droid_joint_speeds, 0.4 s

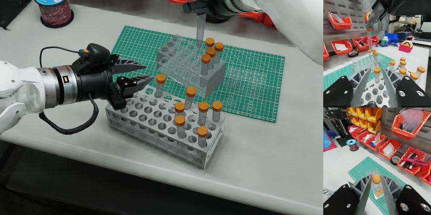R joints 32 -74 -26 -65 127 43 -7, 651 52 252, 59 43 -68, 59 -80 1, 20. L joints 31 -11 -26 -107 -76 13 -24, 528 148 159, 61 -73 -32, -77 -64 0, 26. Camera 13 0 765, 58 13 -80, 21 -98 0

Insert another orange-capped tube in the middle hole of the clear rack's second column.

[-0.12, 0.03, -0.05, -0.06, -0.04, -0.15, -0.05, 0.83, 0.11, -0.09, 0.10, 0.08, 0.12, -0.16, 0.04, 0.67]
